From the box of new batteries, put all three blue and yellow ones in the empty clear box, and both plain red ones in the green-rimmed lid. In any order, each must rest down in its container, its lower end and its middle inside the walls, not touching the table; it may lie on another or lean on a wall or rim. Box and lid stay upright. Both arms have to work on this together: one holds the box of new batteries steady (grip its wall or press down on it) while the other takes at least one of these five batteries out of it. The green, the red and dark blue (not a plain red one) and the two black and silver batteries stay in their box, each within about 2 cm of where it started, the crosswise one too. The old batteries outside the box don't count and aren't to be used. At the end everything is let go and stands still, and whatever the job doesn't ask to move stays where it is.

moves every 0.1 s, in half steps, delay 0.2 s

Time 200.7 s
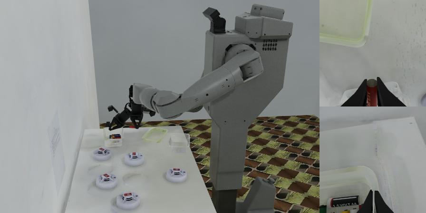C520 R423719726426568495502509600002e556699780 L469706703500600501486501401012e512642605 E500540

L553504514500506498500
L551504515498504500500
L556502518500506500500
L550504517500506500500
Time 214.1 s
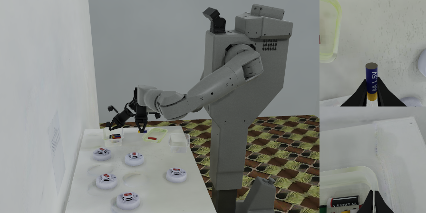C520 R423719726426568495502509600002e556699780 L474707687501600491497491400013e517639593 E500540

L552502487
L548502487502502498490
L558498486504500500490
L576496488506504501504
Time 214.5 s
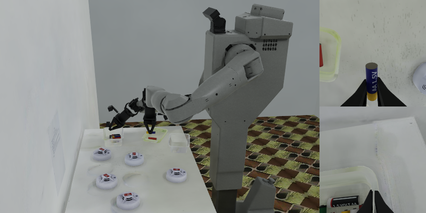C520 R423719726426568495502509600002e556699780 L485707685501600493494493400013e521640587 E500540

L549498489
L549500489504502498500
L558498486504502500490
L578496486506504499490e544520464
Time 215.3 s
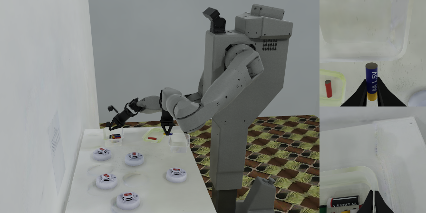C520 R423719726426567495502509600002e556699780 L509707681501600499491499400013e532644576 E500540

L545500489
L533504491502500498504e526516487
L519510496e521522494
L516516498
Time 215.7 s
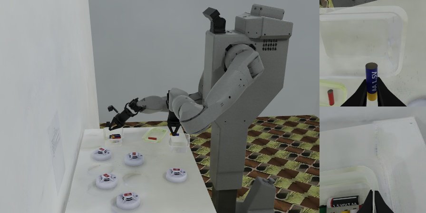C520 R423719726426567495502509600002e556699780 L518707679501600501490501400013e537645573 E500540

L514516497500502500490
L510512499
L510512499500500500504
L510512499
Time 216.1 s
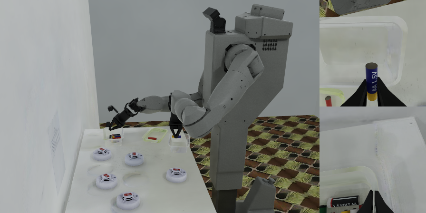C520 R423719726426567495502509600002e556699780 L520710678500600501490501400013e540648572 E500540

L510512499e516518500
L508508499500500500490e516520500
L508506499
L504500500500502500504
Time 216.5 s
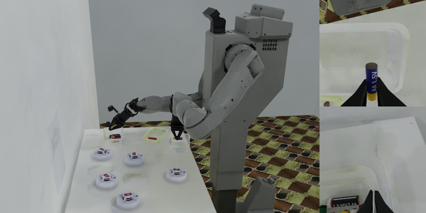C520 R423719726426567495502509600002e556699780 L522713678501600501491501400013e542650572 E500540

hold
L498496500
L498498500500500500490
hold
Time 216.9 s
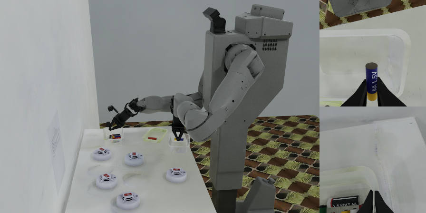C520 R423719726426567495502509600002e556699780 L523713678501600501490501401013e543651572 E500540

L498500500500500500504
hold
L502522504500496500500
L505542509500494500490
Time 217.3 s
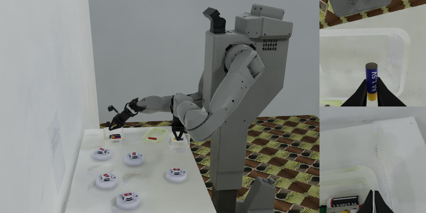C520 R423719726426567495502509600002e556699780 L523713678501600501490501401013e543652572 E500540

L507538507
L513536507500498496504
L505530507e519530506
L501528506e521532508
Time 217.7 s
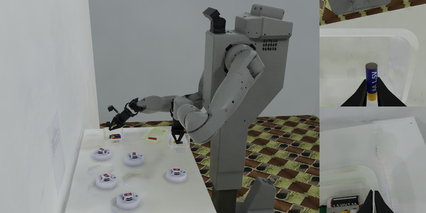C520 R423719726426567495502509600002e556699780 L524719678501600500492500400013e544654573 E500540

L512528505500498498490
L516526504
L506518505502498498504
L502516504
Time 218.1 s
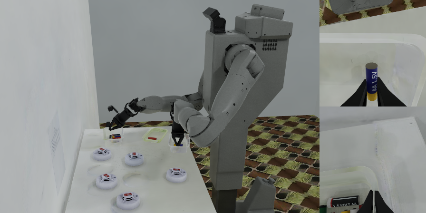C520 R423719726426567495502509600002e556699780 L523723679500600500494500400013e547658574 E500540

L502516502
L504518502500500500490
L506516503e514518505
L506508505500500498514e512518505
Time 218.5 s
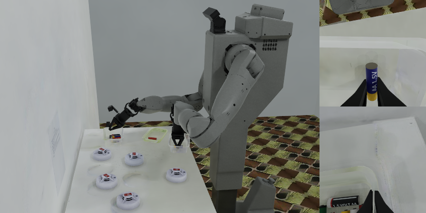C520 R423719726426567495502509600002e556699780 L522725679500600501494501400013e547659574 E500540

L508506505500500498512
L504504502500500500510
L504502502
L502502502
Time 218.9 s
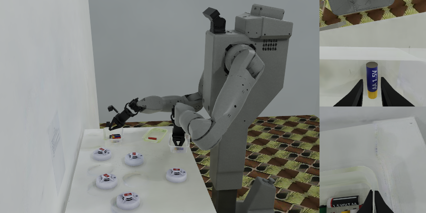C520 R423719726426567495502509600002e556699780 L523727679501600500494501400023e549661575 E500540

hold
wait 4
R500500500500500500528 L500476500
R500502500500500500528 L500450500
R500500500498500500517 L498430502
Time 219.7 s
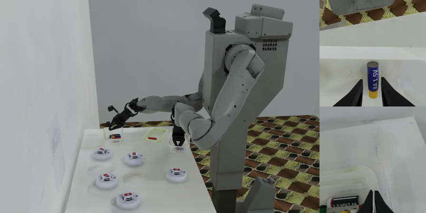C520 R423719726426568495502509600007e556699780 L524727679501600500494500400024e549661575 E500540

L490422501
L490424499
L494454499e473462493
R506488501 L471472507e462460502
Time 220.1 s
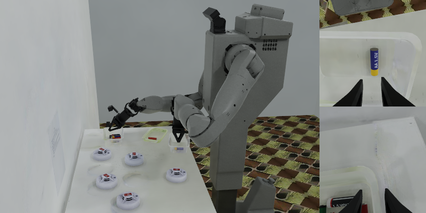C520 R423719726426568495502509600029e556699780 L523714680501600500494500400024e545657574 E500540

R512476501 L445474510500498500500
R516468502 L424466514
R523466512 L426478518500496502500
R528464525 L430494519500494500500e453470525
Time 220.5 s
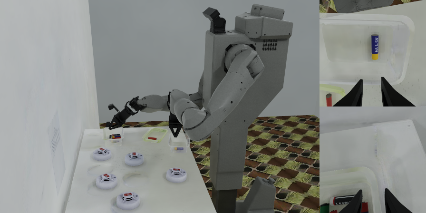C520 R424714727426567496502509600029e557699781 L515706682501600501496501400024e538651576 E500540

R529460535 L427500521500494500500e451470527
R519476526 L448494513
R519486532e512490539 L444490514500496504500
R521488548e517486554 L442498518500494500500
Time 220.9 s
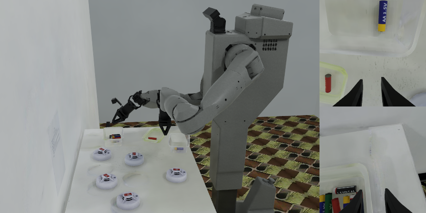C520 R428707731426567495502510600029e560699784 L503706684502600500499500400024e531647580 E500540

R523488569 L427502521500492500500e462482532
R515490550 L452500515e470478521
R516494538 L446490514500498502500
R522492539e517480552 L442494518500496500500
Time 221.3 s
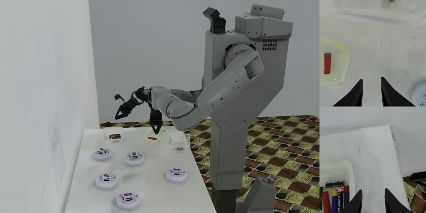C520 R432704743426567497503509600029e564697794 L490706687501600500504500400024e525645586 E500540

R525490549e520474564 L427502521500494500500
R511490547 L454498517
R507492533 L452496517502496500500
R510496517 L442496518502496500500
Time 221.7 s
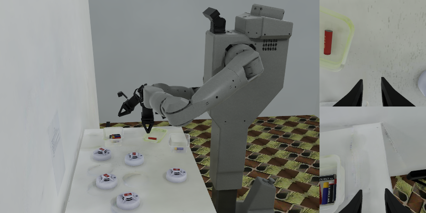C520 R435702751426567496503508600029e567694802 L479706690501600500507500400024e520643591 E500540

R514496520e505476545 L426500519500492502500e468482539
R510498519e499472546 L452496517e475480528
R500496520 L450490517500498502500
R499498506 L442496520500496500500
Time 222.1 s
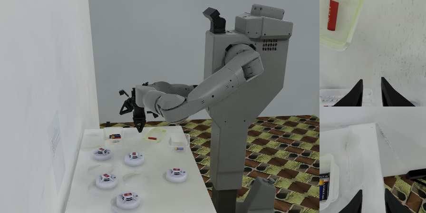C520 R438702753427568495502510600029e568691807 L467706693500600500511500401024e516642597 E500540

L426502518500492500500
R500500496e490486519 L454500517
Re490482523 L454494519502498500495
R500498504 L441494522502496500495
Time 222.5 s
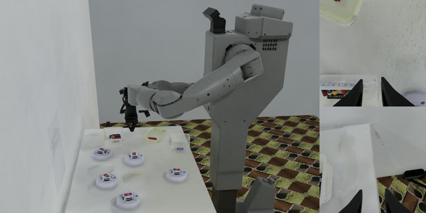C520 R438702753427568495503510599029e568689810 L456707696500600500515500401024e511640604 E500540

R495494508 L424498518500492500500
L452496517
Re490484519 L460506520
R502504498e490484521 L460516520
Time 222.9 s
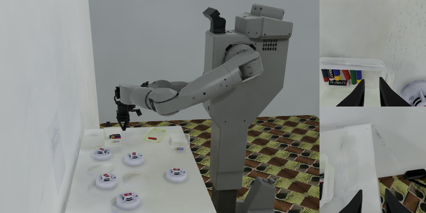C520 R437702754426568495502509600029e567688812 L446706698501600500518500402019e508640611 E500540

R500500504 L453518511
R498496504 L465514512
L479510512
L489516509
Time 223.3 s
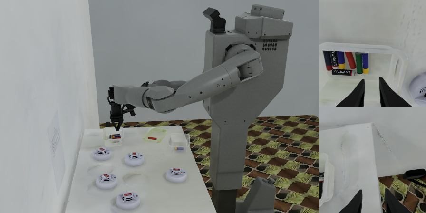C520 R437702754427568495502509600029e566686814 L436709701501600500518500402019e506640618 E500540

Re493488513 L496520504
Re492486515 L498522500
L502522500
L500518502
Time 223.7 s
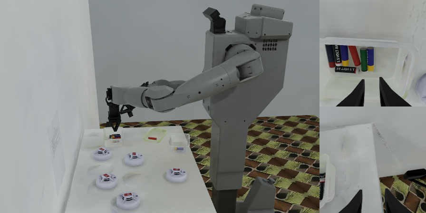C520 R438702753427568495502509600029e566685815 L435710702500600501518501402019e505641621 E500540

L500516502
L500518502
L502514502
L502508502
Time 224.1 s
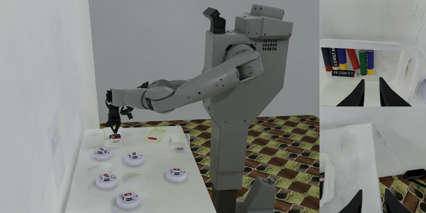C520 R437702753427568495502509600029e565684816 L434714703500600501518501402019e505642622 E500540

Re495492510 L502504500e504512502
Re495492510 Le504510500
L504506500
L502502498
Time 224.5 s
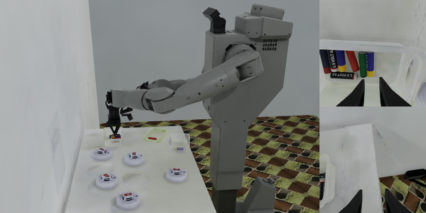C520 R437702753427568495502509600029e565684817 L434715703500600501518501402019e506643623 E500540

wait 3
L500512500
L498524500
L498532500
L502536500
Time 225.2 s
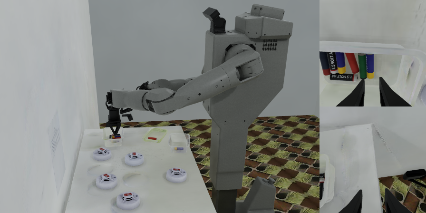C520 R437702753426568495502509600029e565683817 L434717702500600501518501402019e506644623 E500540

L504534502
L502532502
L500526502
L500520502
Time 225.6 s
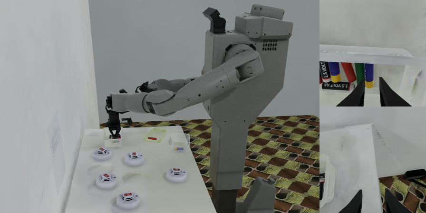C520 R437702753426568495502509600029e565683817 L434722702500600501518501402019e507646625 E500540

L502514504e507518509
L502512502e507518507
L506512499
L505508492
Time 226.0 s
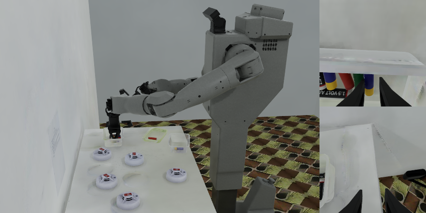C520 R437702753426568495502509600029e565683817 L434725702500600501518501402019e507648626 E500540

L505508490
L505508488
L505510492
L502512496
L500512502
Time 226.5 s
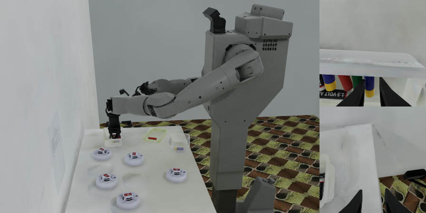C520 R437702753426568495502509600029e565683817 L434726702500600501518501402019e508649626 E500540

L500512502
L500508502
L502504504
hold
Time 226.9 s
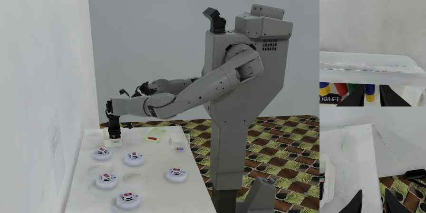C520 R437702753426568495502509600029e565683817 L434728701501600501518501402019e508650626 E500540

hold
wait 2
L502502500500500500489
L500502500500500500489
L500500500500500500495
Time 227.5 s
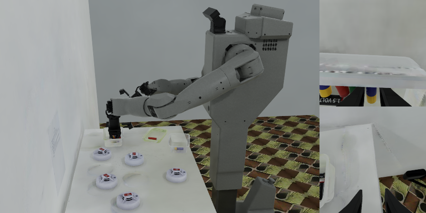C520 R437702753426568495502509600029e565683817 L434728701500600501518501402016e508650626 E500540

L500500500500500500495
L500500500500500500495
L498482496500500500504
L495464493
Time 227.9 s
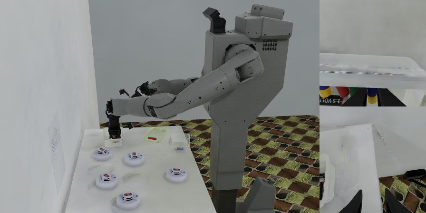C520 R437702753426568495502509600029e565683817 L434728701500600501518501402013e508650626 E500540

L497430494
L491398493
L519394492
L550410487
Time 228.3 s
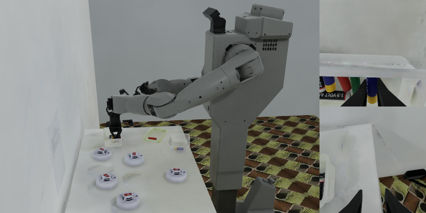C520 R437702753426568495502509600029e565683817 L436719701502600500517500401013e508647622 E500540

L572456483
L577496478498504500500
L577508478
L550506483498502498490e510488463
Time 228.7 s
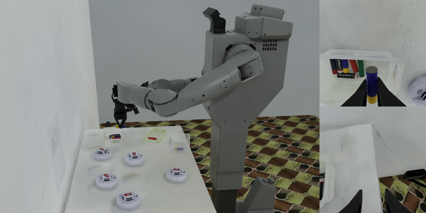C520 R437702753426568495502509600029e565683817 L447706700500600501516501401013e509643612 E500540

L546498487500504500490e508482465
L550490485500504502504
L566484489502506502500
L543494488
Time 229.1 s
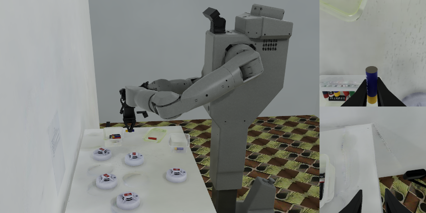C520 R437702753426568495502509600029e565683817 L458708698502600500513500401013e511643605 E500540

L544498484500504500500
L558502484500504500500
L578500486500506500500
L550502487
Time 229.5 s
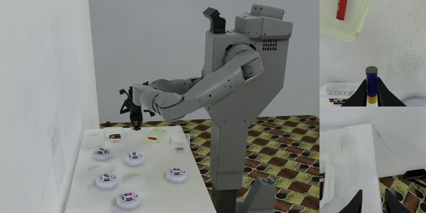C520 R437702753426568495502509600029e565683817 L469706697500600502509502400013e515642599 E500540

L546500487498504500500
L556500486498504500500
L576496488500506500500
L547500489
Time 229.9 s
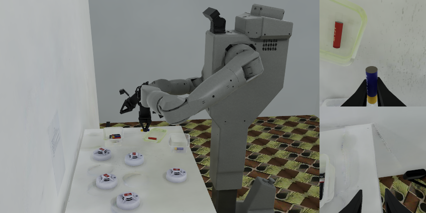C520 R437702753426568495502509600029e565683817 L479707695500600501506501400013e518643594 E500540

L548502485498504498500
L556500484500504500500
L574496486500506500500
L549500489
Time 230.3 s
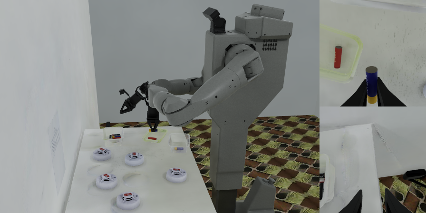C520 R437702753426568495502509600029e565683817 L492706693500600501502501400013e522644589 E500540

L547502489500504500500
L556500488500504502500
L576496486500506500500
L551500489
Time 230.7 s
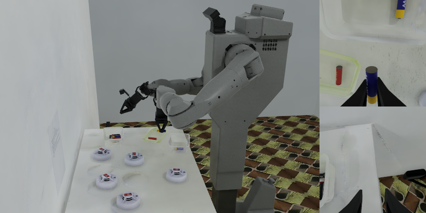C520 R437702753426568495502509600029e565683817 L503706691499600501498501400013e525645585 E500540

L547504489498502498490
L548504487498502500490
L553502489500502500504e526520485
L547504491e526522487
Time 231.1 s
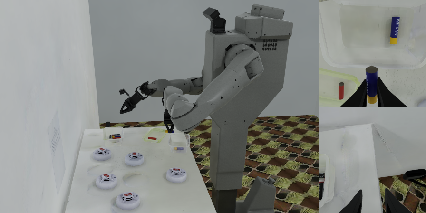C520 R437702753426568495502509600029e565683817 L514706690500600501495501400013e529647582 E500540

L535506492500500498500
L519510494
L509512495
L508516497500500500490
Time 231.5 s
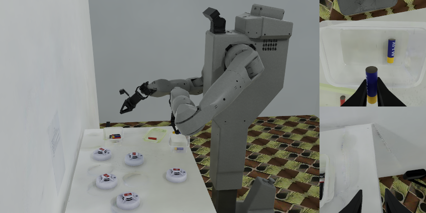C520 R437702753426568495502509600029e565683817 L522708688501600501494501400013e532649580 E500540

L511516495
L509514495498500500504e516520498
L506512497e516522500
L512514497
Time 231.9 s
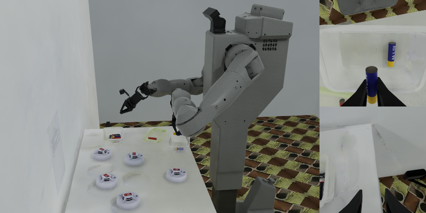C520 R437702753426568495502509600029e565683817 L523710688501600501494501400013e533651580 E500540

L508510497
L500504498
L498500498500498500490
hold
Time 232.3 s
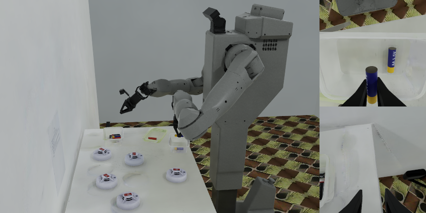C520 R437702753426568495502509600029e565683817 L525712688501600501494501400013e535653580 E500540

L498500498500500500504
L500522498
L502540498
L506538497500502500500
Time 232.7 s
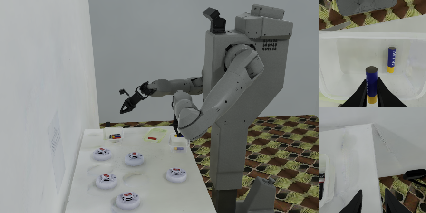C520 R437702753426568495502509600029e565683817 L524713688500600501494501400013e536654580 E500540

L508532499e526532501
L502528498500502500490e528534503
L506530499
L508528497498500496504
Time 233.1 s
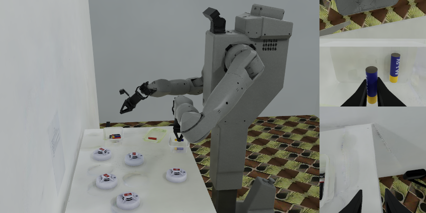C520 R437702753426568495502509600029e565683817 L524720688499600502493502400013e539657580 E500540

L502518498
L500512500e516518502
L500512500e518522504
L506518501
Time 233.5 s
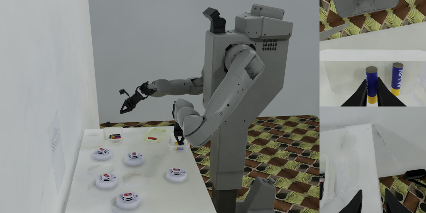C520 R437702753426568495502509600029e565683817 L526724688501600501493501400013e541661580 E500540

L506520499
L500510498
L498504500500502502514
L500500500500502502509e508508501
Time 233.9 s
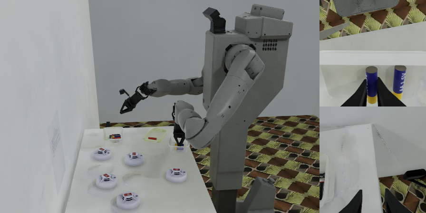C520 R437702753426568495502509600029e565683817 L525727687501600501493501400013e544663581 E500540

L502500500500500500505e506508503
L506502501
hold
hold
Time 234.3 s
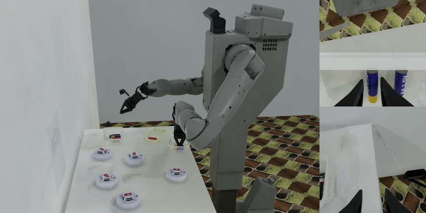C520 R437702753426568495502509600029e565683817 L526727688501600501493501400022e544664581 E500540

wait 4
L500474500
L498448500
L492412503
L486392503
